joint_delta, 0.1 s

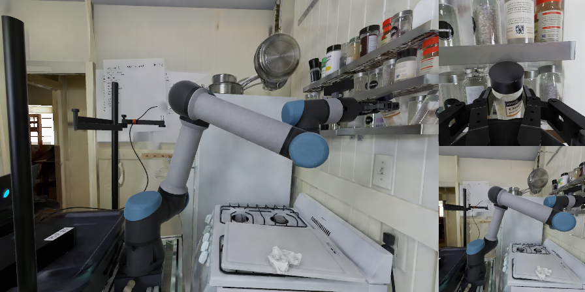R joints -216 -72 93 -208 -63 3, 714 -213 562, 98 -15 11, -15 -99 0, 38. Camera 123 -646 461, 21 98 -7, 98 -20 4

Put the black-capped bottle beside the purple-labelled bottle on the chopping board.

R495485511494499506487
